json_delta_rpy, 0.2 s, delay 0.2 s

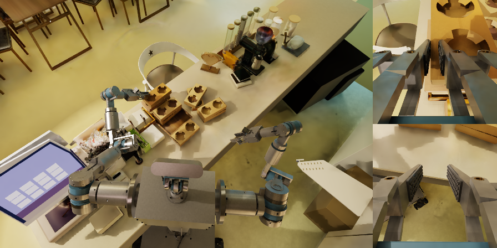R 418 -299 229, 27 42 -87, 83 -55 -1, 38. L 753 282 146, 56 -50 -66, -67 -74 -1, 12. Camera -162 -34 1406, 48 2 -87, 7 -100 2

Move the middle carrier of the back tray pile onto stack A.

{"right": {"grip": 0.43}, "left": {"position": {"x": 9.9, "y": -50.8, "z": 0.8}, "rotation": {"roll": 0.6, "pitch": 0.5, "yaw": 0.3}, "grip": 0.08}}
